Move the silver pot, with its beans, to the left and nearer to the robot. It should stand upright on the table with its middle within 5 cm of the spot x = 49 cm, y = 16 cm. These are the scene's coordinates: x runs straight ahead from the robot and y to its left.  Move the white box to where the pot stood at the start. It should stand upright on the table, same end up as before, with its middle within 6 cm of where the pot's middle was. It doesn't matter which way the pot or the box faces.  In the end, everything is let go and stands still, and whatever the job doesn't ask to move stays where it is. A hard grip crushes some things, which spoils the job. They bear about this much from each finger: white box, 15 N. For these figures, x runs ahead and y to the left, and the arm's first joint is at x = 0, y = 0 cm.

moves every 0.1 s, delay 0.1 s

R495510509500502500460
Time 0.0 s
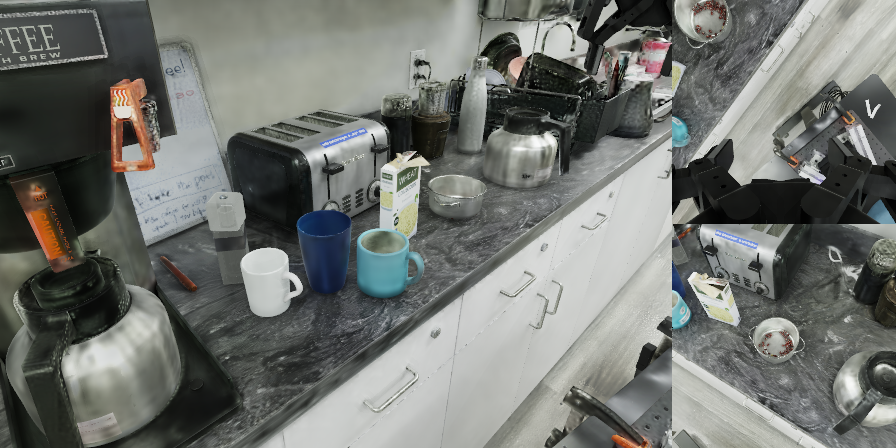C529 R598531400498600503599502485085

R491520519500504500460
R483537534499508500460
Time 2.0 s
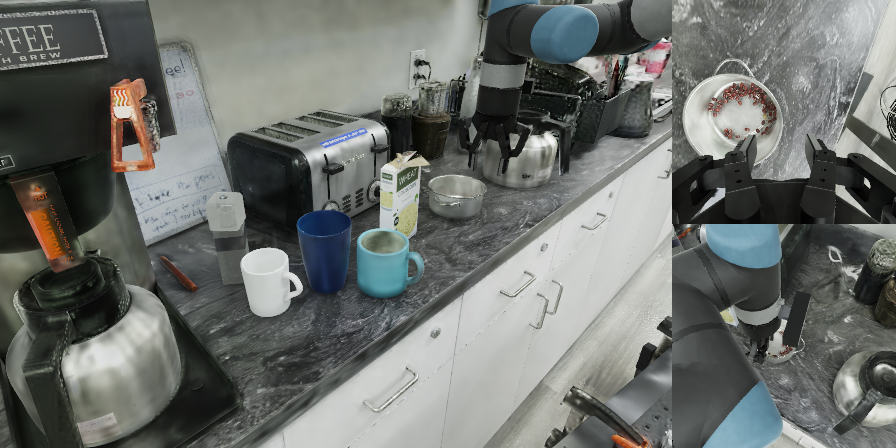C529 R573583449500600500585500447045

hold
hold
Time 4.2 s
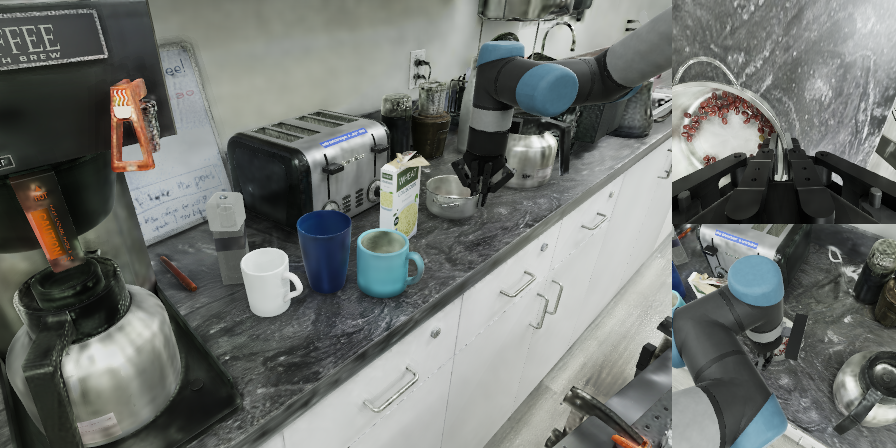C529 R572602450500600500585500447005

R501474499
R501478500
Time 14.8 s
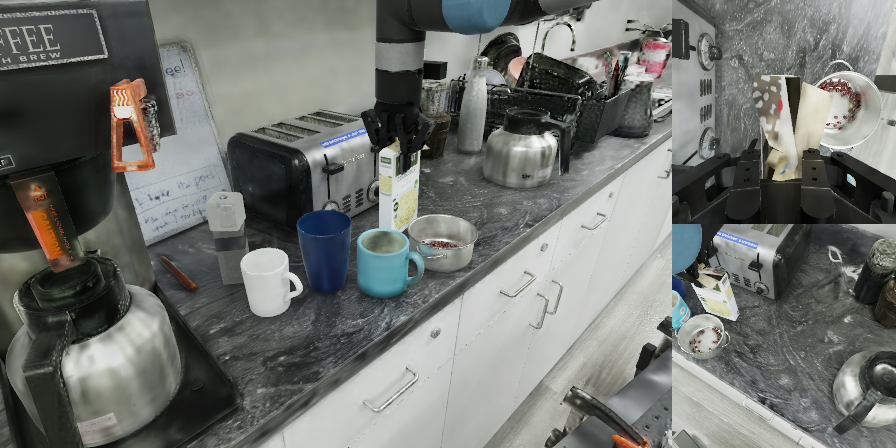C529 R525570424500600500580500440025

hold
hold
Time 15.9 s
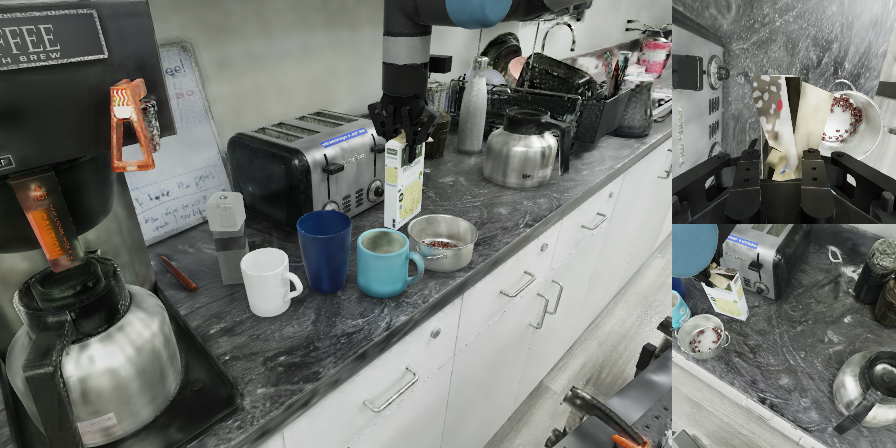C529 R529569432500600501580500440025

R579502561
R582503555
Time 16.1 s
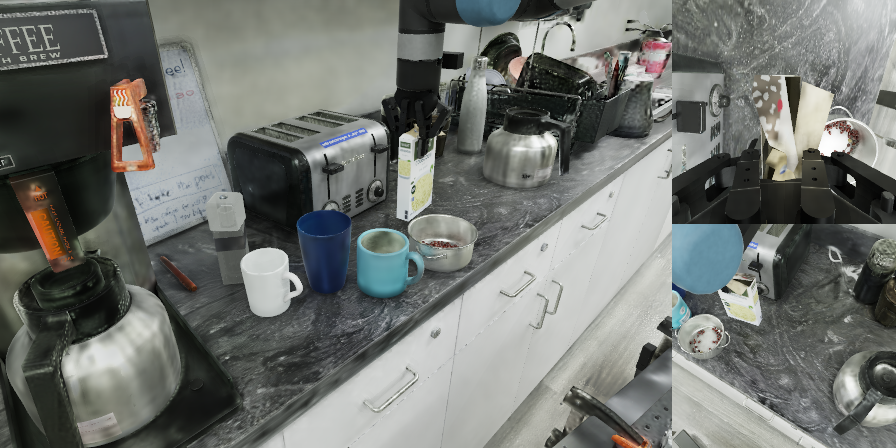C529 R537569440500600501580500440025

R571510543
R559517533
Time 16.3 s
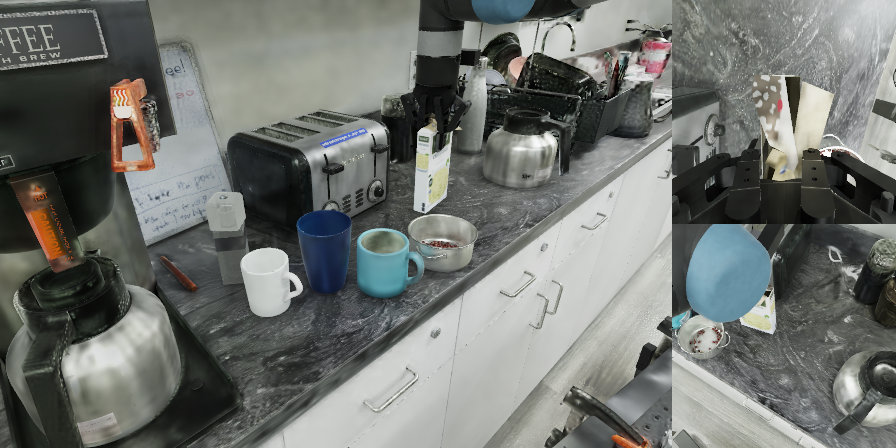C529 R548569449500600501580500440025

R541524522
R526529513
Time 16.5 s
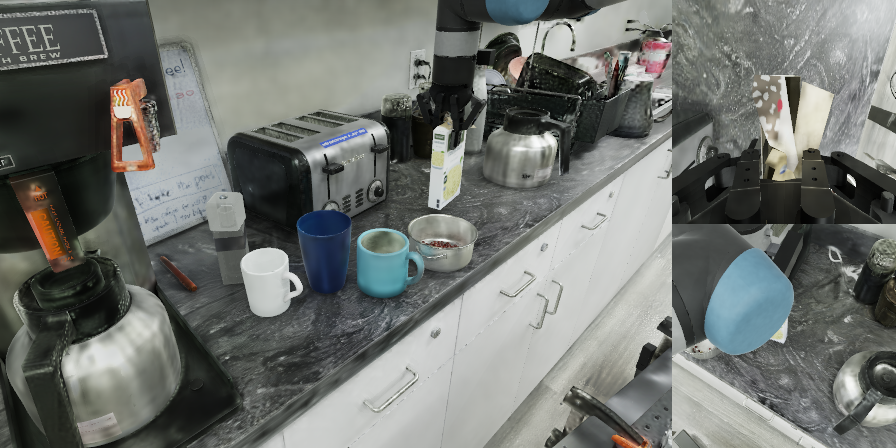C529 R554570452500600501580500440025

R515524507
R508519503
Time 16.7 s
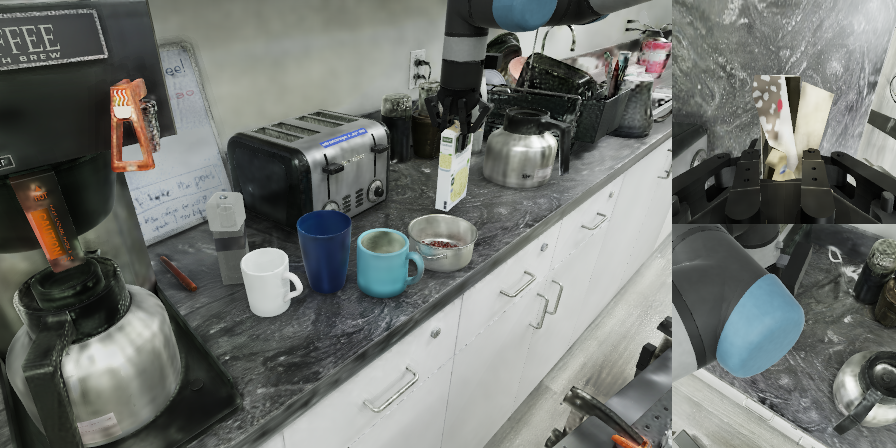C529 R557573454500600501580501440025

R504513501
R503509500
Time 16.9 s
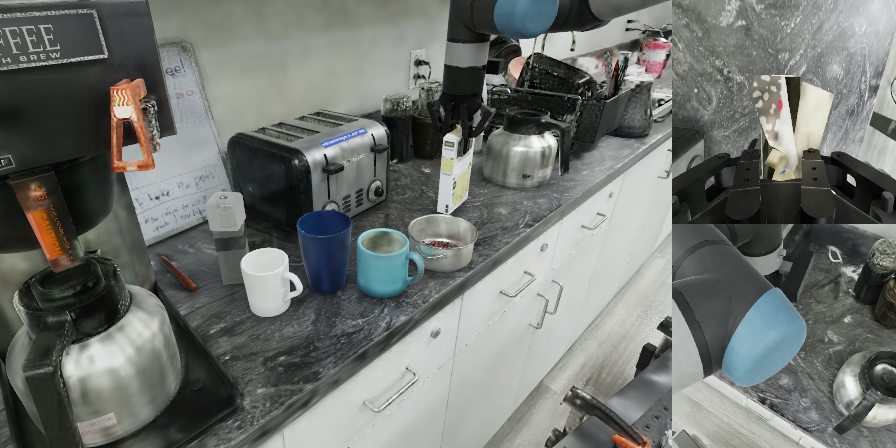C529 R558575455500600501580501440025

R502507499
R501504499
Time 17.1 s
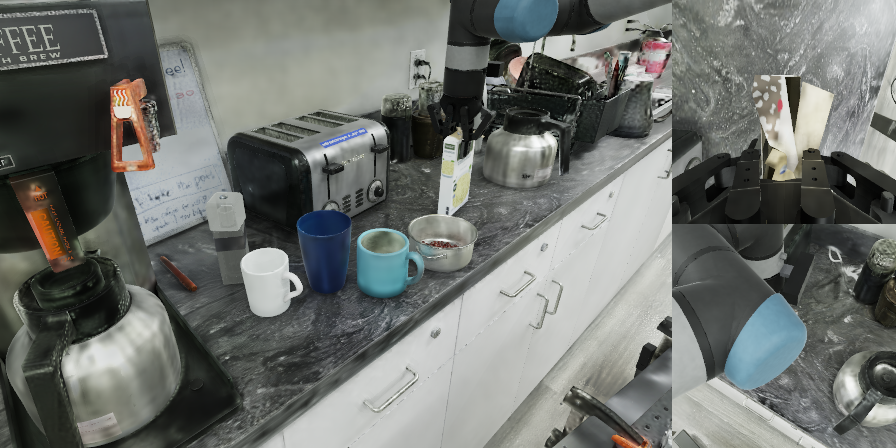C529 R558576455500600501580500440025

hold
hold
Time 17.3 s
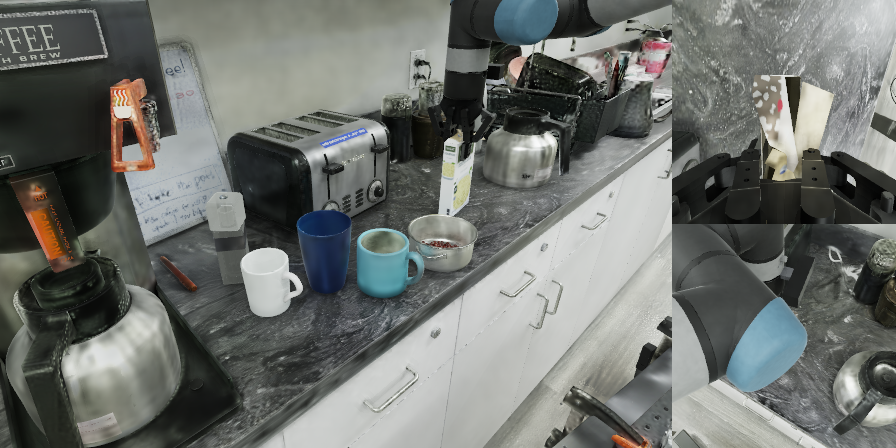C529 R559577455500600500580500440025

hold
R499498500
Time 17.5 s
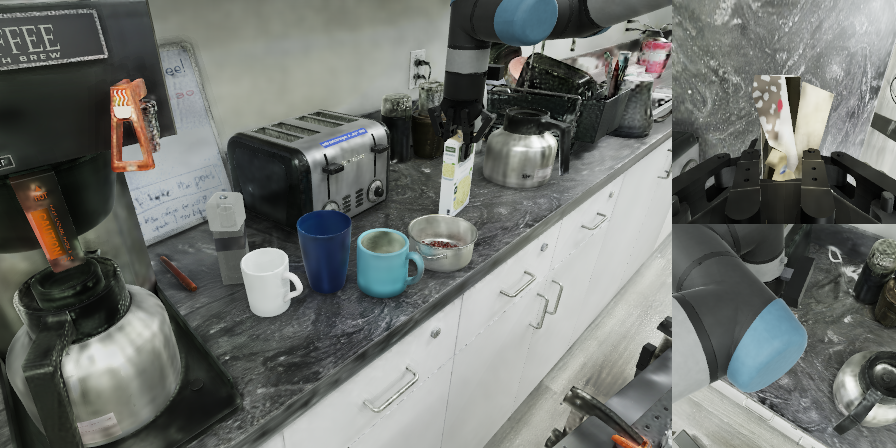C529 R559577455500600500580500440025

hold
hold
R499498500
R499498501
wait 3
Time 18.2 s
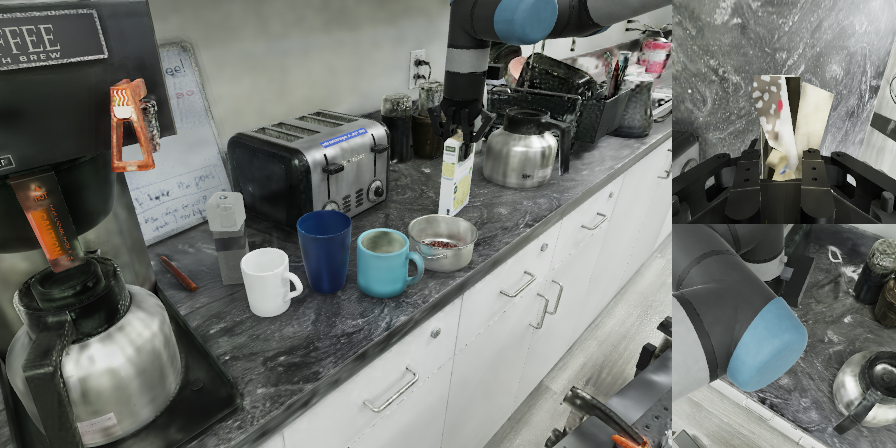C529 R559577455500600500580500440025

hold
hold
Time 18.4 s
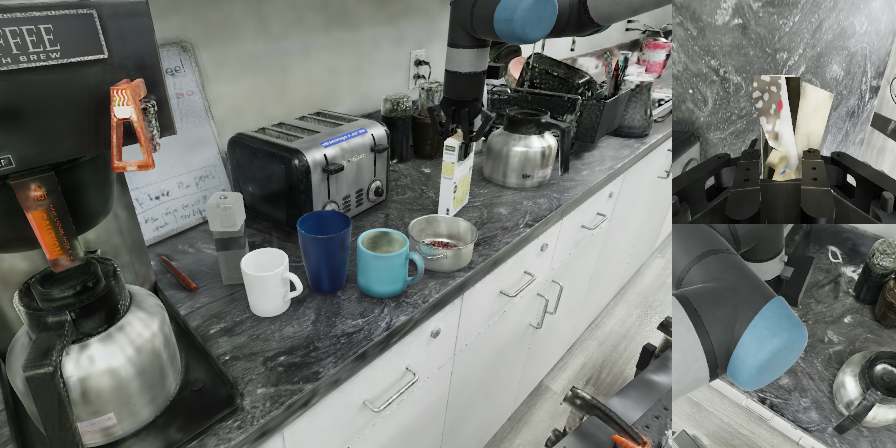C529 R559577455500600500580500440025

hold
R500500500500500500540
R501500500500500500540
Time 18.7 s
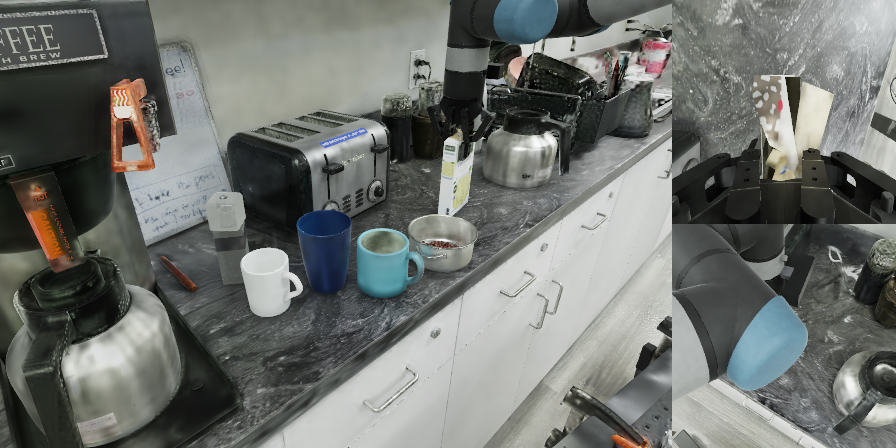C529 R559577455500600500580500440025

R500500500500500500540
R500500500500500500540
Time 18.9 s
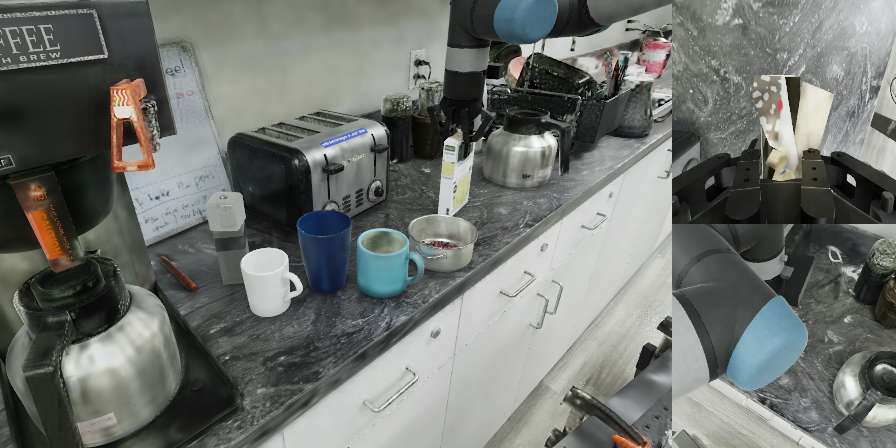C529 R559577455500600500580500440030

R500500500500500500536
R500500500500500500521
